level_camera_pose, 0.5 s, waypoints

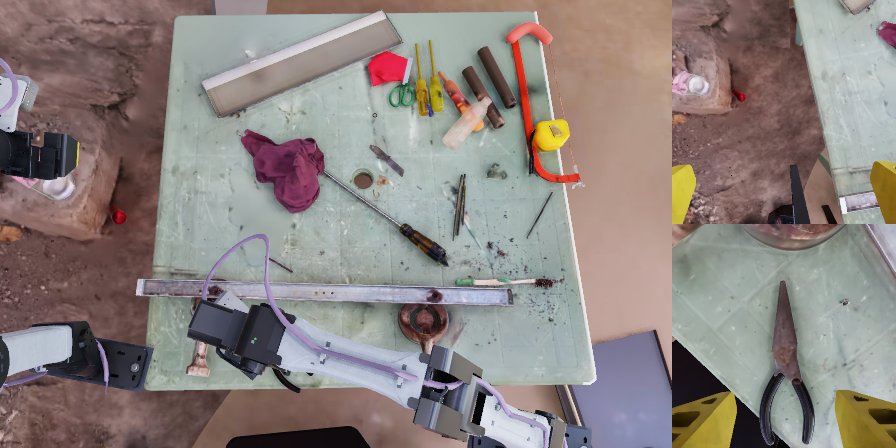R -130 966 115, -14 98 10, 62 1 79, 51. L -442 736 373, 9 87 48, 99 0 -17, 94. Camera 1051, 0 95 32, 100 0 0
R467741279486598510562501579051 L390684343509587548599500483094

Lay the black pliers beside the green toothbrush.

R468749277489599508560501580050
